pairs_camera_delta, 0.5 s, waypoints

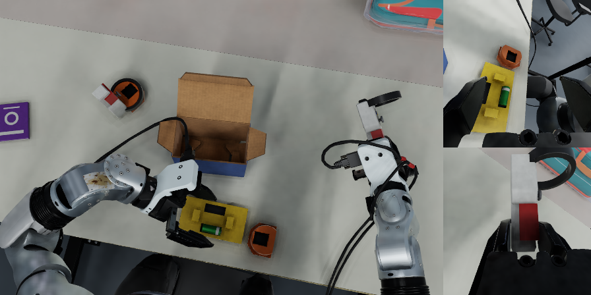R 268 -7 857, 7 -68 73, 89 -30 -35, 26. L -21 114 795, 81 42 41, -5 76 -65, 80. Camera 899, 0 -25 -97

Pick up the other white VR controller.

R: position x=-47 y=+28 z=-34 rotation rx=-1.7 ry=+13.7 rz=-33.6 grip=-12 | L: position x=+1 y=+1 z=+1 grip=+1
